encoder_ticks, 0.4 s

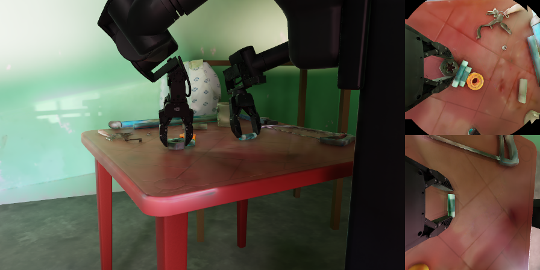R joints -41 -57 65 -87 20 -44 78, 292 -251 10, -32 11 -94, 34 94 0, 78. L joints -55 27 -73 -93 92 65 39, 417 3 17, 24 -25 -94, -71 -70 1, 58. Camera -271 818 257, 57 -80 -20, -81 -58 0
1582,1395,2782,1055,2271,1543,2935,78,1418,2353,1216,985,3089,2784,2492,58

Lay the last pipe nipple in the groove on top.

1582,1398,2782,1054,2271,1544,2938,30,1421,2354,1215,985,3093,2786,2500,67
